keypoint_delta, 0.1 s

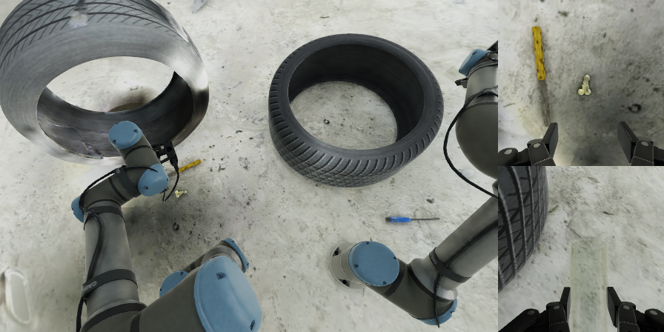R 751 822 687, -18 86 48, 78 -17 60, 44. L -388 823 312, -7 100 -3, 41 0 -91, 70. Camera 994, -8 92 39, 100 9 0

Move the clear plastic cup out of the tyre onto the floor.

R561572469527498509467517457 L500500500502500495498500504
